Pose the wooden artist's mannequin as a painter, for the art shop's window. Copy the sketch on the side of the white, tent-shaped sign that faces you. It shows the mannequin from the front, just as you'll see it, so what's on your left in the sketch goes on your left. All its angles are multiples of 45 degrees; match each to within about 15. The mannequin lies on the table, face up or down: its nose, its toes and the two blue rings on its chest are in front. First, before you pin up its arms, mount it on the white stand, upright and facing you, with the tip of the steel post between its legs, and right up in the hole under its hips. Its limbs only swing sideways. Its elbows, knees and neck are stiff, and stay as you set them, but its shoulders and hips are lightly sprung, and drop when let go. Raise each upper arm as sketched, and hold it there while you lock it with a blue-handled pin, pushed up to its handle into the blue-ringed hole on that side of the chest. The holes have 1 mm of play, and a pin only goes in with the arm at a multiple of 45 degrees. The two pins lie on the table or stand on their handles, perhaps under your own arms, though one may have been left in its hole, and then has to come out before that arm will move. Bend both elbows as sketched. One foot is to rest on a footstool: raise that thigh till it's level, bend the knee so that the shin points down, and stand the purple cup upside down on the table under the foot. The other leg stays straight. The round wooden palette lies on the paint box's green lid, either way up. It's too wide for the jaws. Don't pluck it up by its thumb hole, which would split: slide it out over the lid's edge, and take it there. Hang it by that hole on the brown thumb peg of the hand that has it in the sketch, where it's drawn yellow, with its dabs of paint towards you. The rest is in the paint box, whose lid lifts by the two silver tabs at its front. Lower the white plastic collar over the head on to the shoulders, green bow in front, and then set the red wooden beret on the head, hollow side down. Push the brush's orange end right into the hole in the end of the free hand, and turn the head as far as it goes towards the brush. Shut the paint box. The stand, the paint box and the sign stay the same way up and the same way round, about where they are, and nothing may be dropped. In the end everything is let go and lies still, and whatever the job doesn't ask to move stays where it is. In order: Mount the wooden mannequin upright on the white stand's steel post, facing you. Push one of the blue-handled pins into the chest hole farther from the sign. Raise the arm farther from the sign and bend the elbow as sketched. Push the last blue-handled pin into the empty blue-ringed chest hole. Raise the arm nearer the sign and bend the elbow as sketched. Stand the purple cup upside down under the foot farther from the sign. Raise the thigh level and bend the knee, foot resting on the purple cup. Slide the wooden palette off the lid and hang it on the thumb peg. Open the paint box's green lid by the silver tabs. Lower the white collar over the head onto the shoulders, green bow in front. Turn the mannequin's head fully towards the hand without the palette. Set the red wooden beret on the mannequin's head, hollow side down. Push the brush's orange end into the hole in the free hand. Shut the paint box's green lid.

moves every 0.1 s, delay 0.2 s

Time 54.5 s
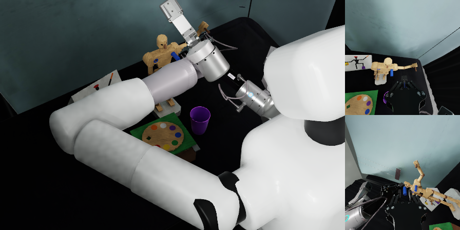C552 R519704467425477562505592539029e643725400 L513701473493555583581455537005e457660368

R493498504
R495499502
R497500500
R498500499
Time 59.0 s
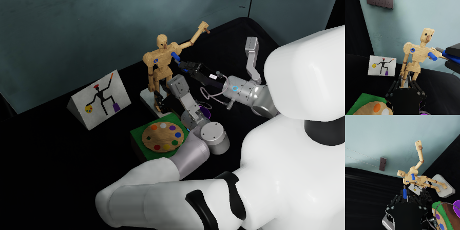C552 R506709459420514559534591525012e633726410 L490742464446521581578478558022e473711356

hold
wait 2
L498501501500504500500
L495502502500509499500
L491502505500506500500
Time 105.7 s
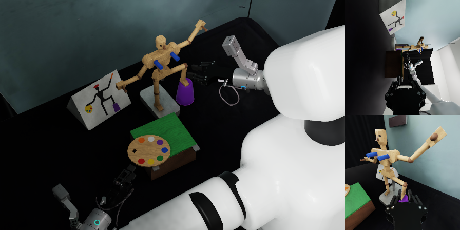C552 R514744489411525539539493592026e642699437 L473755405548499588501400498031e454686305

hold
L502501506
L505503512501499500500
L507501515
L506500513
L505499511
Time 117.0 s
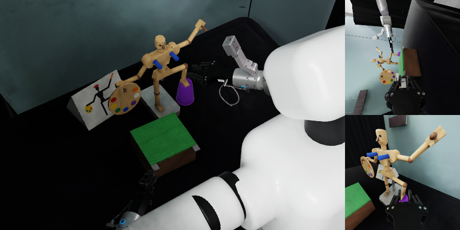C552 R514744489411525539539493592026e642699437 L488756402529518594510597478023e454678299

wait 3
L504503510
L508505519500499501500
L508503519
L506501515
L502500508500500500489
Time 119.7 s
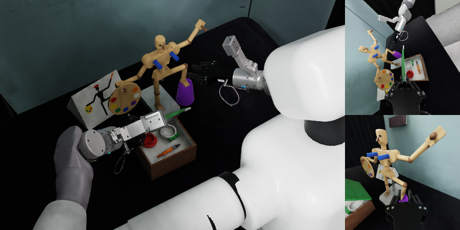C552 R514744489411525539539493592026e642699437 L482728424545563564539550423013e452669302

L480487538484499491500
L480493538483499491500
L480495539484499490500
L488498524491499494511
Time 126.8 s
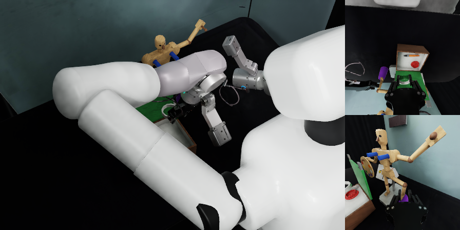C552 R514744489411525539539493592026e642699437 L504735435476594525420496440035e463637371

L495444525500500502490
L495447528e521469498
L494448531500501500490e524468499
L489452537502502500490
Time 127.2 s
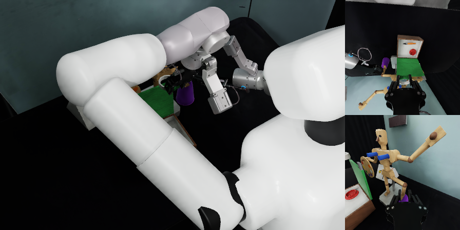C552 R514744489411525539539493592026e642699437 L503713443474594523420492441035e468626369

L487459541503502499490
L491475537503502497490
L494489530503501496490e516493509
L496497523502501497490e516491507
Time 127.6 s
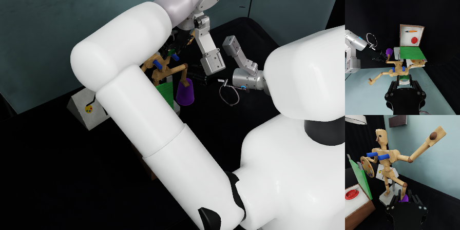C552 R514744489411525539539493592026e642699437 L499696458476594526418494444035e476619371

L491495518502500500490
L495497514501501499490
L497499511501501498490
L499500507e508495502
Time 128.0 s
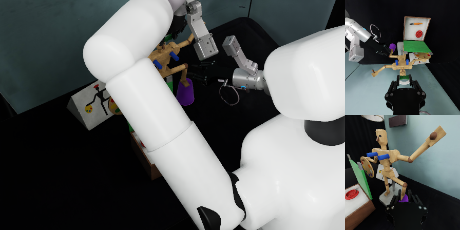C552 R514744489411525539539493592026e642699437 L497693467480594529416499445035e480618373

L499503504e509494501
L497504503
L499506503
L500508503
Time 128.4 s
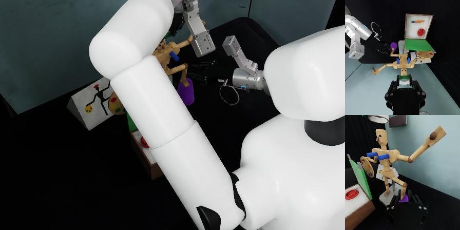C552 R514744489411525539539493592026e642699437 L497694469482594530416501446035e482617375

L499508503
L499506501
L500502501
hold
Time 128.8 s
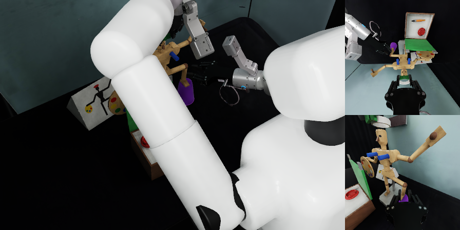C552 R514744489411525539539493592026e642699437 L496696470481594530416500446035e482618376

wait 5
L501502498500501498490
L502503496500501496490
L502505496500501497490
L502506498
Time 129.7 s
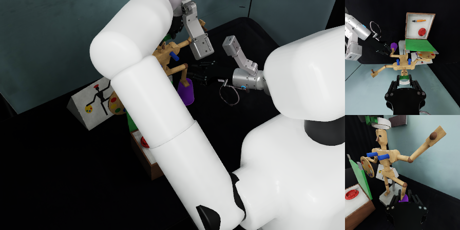C552 R514744489411525539539493592026e642699437 L496697470483594530416502446035e482619375

L502505499
L501505500
L500507500
L500507499
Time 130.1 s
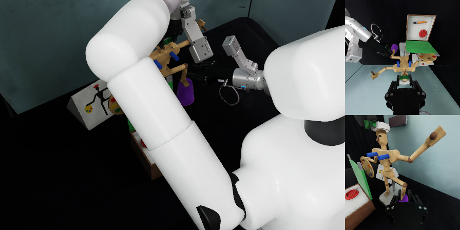C552 R514744489411525539539493592026e642699437 L497699469485594530415504447035e480619375

L500507499
L499507500
L499507500
L500507500
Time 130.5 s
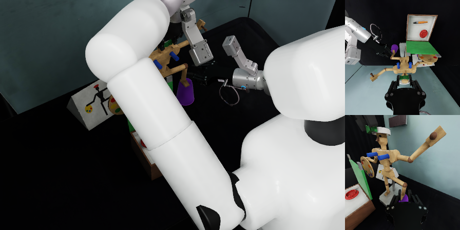C552 R514744489411525539539493592026e642699437 L497701469485594530415504447035e480620375

L500507500
L500507499
L500507499
L500508500
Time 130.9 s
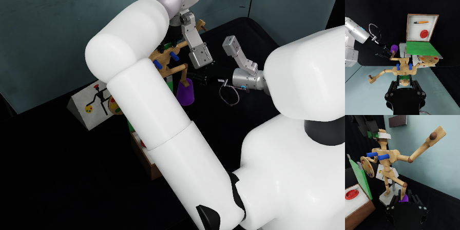C552 R514744489411525539539493592026e642699437 L497704469485594530415504447035e480621376

L500507500
L500507500
L500508500
L500507499e495508502
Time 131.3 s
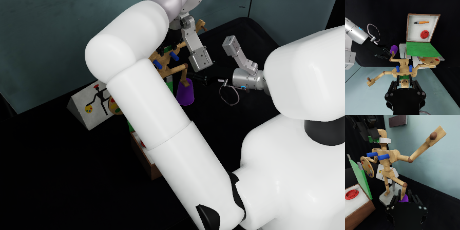C552 R514744489411525539539493592026e642699437 L497707470485594530415504447035e479622376

L500507500e495508502
L500507502
L500504502
L499503502
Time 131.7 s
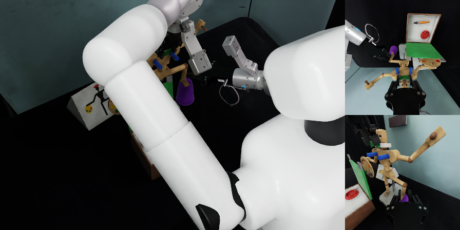C552 R514744489411525539539493592026e642699437 L497710470485594530415503447035e478624377

L499505503
L499504502
L499502500
hold
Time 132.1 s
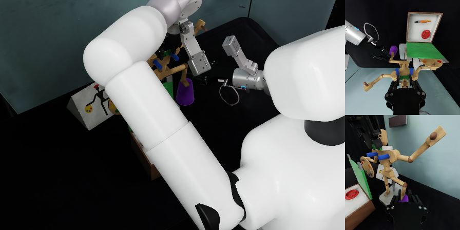C552 R514744489411525539539493592026e642699437 L497711470485594530415504447035e478625378

hold
L499500500500500500514
L500500500500500500511
L500500500500500500507
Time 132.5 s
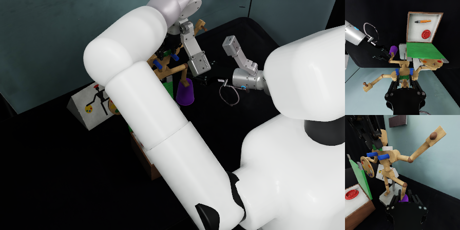C552 R514744489411525539539493592026e642699437 L497711470485594530415504447036e478625378

hold
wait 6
L501488496
L502476492500501500500
L498467493503512502500
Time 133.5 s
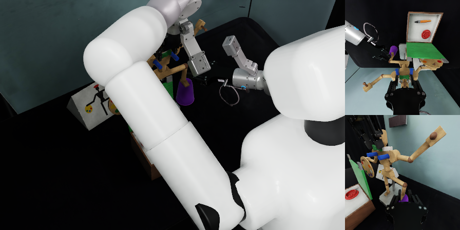C552 R514744489411525539539493592026e642699437 L497711470485594530415503447045e478625377

L493465494505522504500
L491474499505525503500
L492483505505526503500
L493499513505526501500
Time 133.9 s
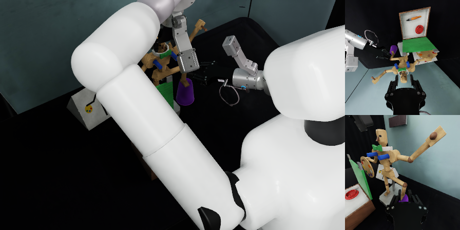C552 R514744489411525539539493592026e642699437 L495700468489593536406502467045e474621371

L495510521504526500500e481533507
L498511512501514499500
L503505503500502497500
L503499501
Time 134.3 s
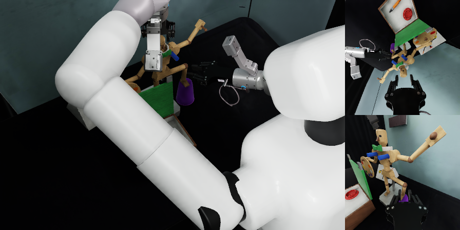C552 R514744489411525539539493592026e642699437 L491699473500590544400499503045e468628369

hold
hold
hold
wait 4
L499505502
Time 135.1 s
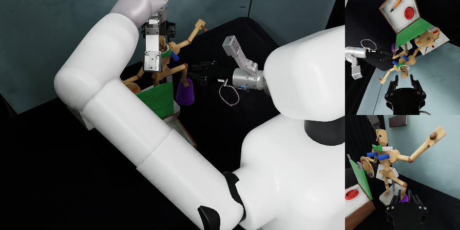C552 R514744489411525539539493592026e642699437 L492700474502590544400501504045e467630370

L499509505
L500510505
L500508504500501501500
L500507503e505497504
L500507503e506495504
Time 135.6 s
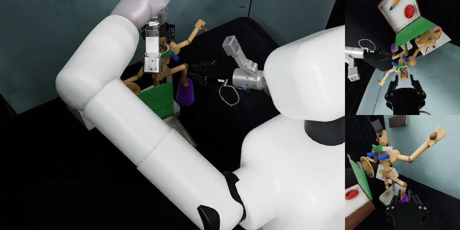C552 R514744489411525539539493592026e642699437 L492703475502590544400500504045e467631371

L498506503
L498506504
L500505502
L500503501
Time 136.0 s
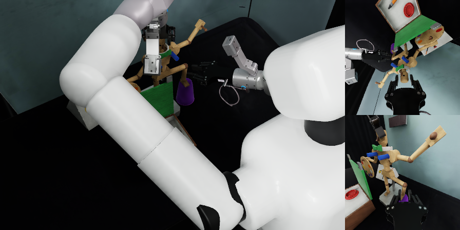C552 R514744489411525539539493592026e642699437 L492705477502590545400500505045e468631372

hold
L499501500500500500474
L499501499500500500474
L499501499499500500483
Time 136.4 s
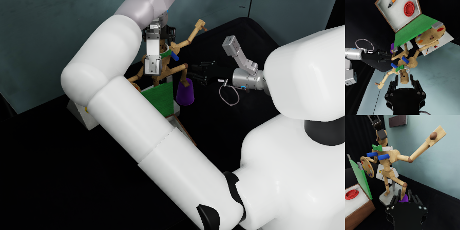C552 R514744489411525539539493592026e642699437 L492706477502589545400500504040e469631373

L500501500499500500490
L499501500500500500490
L499501500500500500490
hold
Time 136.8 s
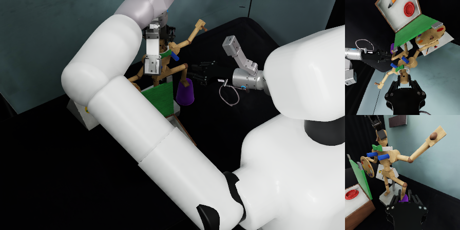C552 R514744489411525539539493592026e642699437 L492706477502590544400500505029e469631373

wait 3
L499500499500492500490
L499500499499483500490
L500501499499481501490
L499501499499482501490
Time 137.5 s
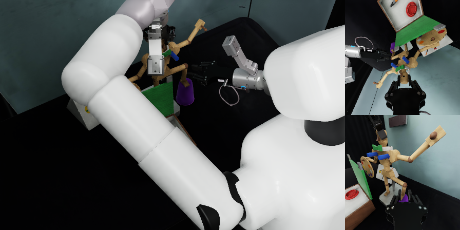C552 R514744489411525539539493592026e642699437 L492706477499590544400501495029e469630374

L499500499499482500490
L499500499499482500490
L499501499499481501490
L499501499499481501490
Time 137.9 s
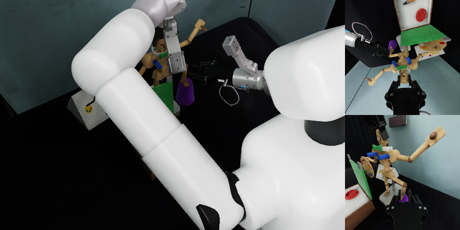C552 R514744489411525539539493592026e642699437 L492706477487590541405502468029e474627376

L499500499499482500490
L499500499499482500490e509503510
L499501499499481500490
L499501499499482500490
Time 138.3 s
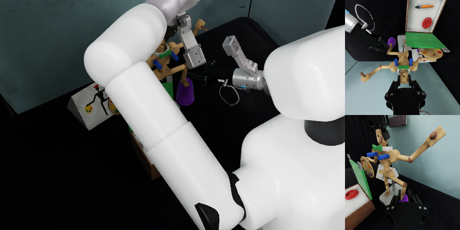C552 R514744489411525539539493592026e642699437 L492706477477591535418502442029e479627380

L499501499499483500490
L499501499499484500490
L499501499499484500490
L499501499499484500490e519498510
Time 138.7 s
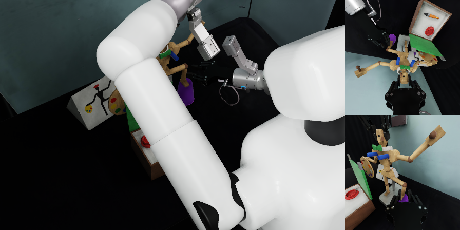C552 R514744489411525539539493592026e642699437 L491706477469591527436501423029e483628384

L499501499499491501490e514496505
L498500499500497501490
L497501499500499500515
L498501499500499500515
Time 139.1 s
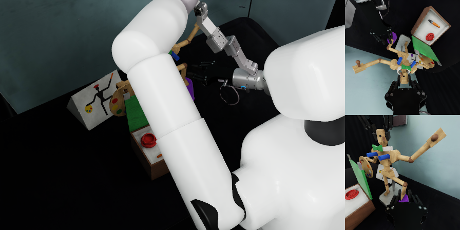C552 R514744489411525539539493592026e642699437 L492706477465591522449501414029e489628387

L499500499500499500512
hold
hold
hold
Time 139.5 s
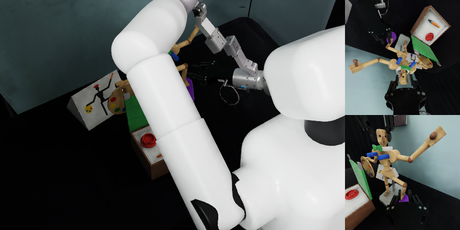C552 R514744489411525539539493592026e643698437 L491707476465591521450501413043e488628387

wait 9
R498484489495496507507 L505488497
R495468478489492513507 L510476493
R497460476488490515511 L515470481508497500500
R497460475488490515508 L517472469515493500500
R497461476488491515512 L512491459511492501500e490466464
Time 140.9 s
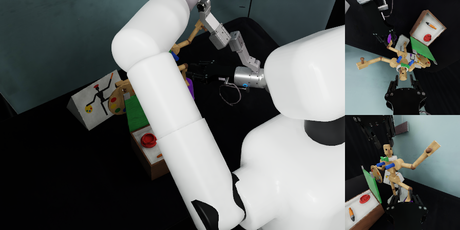C552 R512736482406517530531507595033e645698436 L494701474465591522452503412043e488624384

R496461475488490515508 L506510455506492502500e496476473
R497461475488490515511 L494526457499492503500
R497461475488491515508 L491535460494493503500
R496462474488490515512 L489540465493493503500
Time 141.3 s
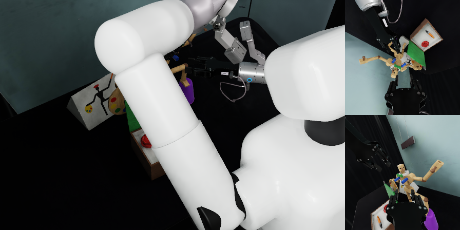C552 R510720471401499514513530595047e647697435 L498699458460587529463514408043e484614373

R496461474488490515508 L490543466492493502500
R497477485493494509500 L489544468491493502500e502510512
R499494494498498502500e499506496 L489545470490494502500e502513514
Re500505497 L488546472491494502500
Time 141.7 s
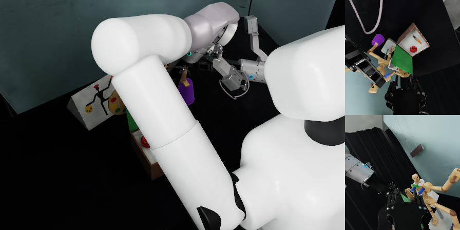C552 R509705462402480502493546589060e647699434 L494715444455588516474504404043e483616374

L489548473492494502500
L490550478494495502500
L491552483496496501500
L494553496501498500505e485544515
